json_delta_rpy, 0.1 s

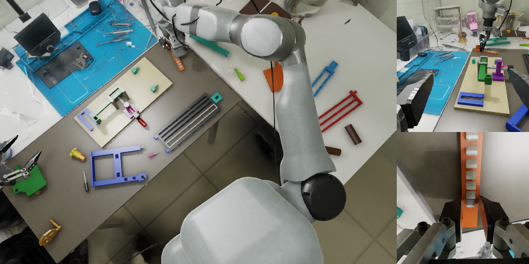R 672 -220 14, 22 -3 -98, 14 99 0, 21. L 526 328 213, 41 -90 -17, -91 -42 0, 79. Camera 98 34 1074, 22 -14 -96, -55 -84 0

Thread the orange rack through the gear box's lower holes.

{"right": {"rotation": {"roll": 0.0, "pitch": 0.1, "yaw": 0.1}, "grip": 0.00}}
